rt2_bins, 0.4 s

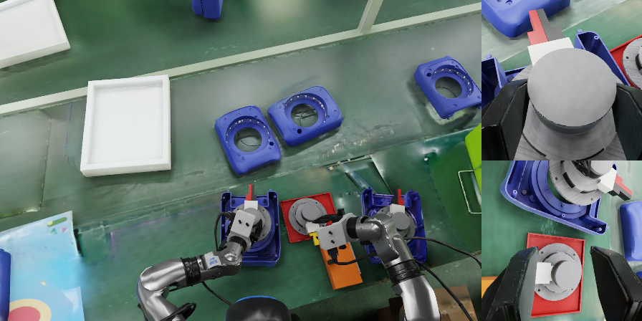R 278 -170 230, 20 60 -77, 90 20 39, 35. L 346 -7 129, 77 -37 -52, -43 -90 2, 52. Camera 47 34 1167, 42 -2 -91, -6 -100 0

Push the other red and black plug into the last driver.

0 128 128 128 128 128 128 145 128 127 118 128 130 130 222
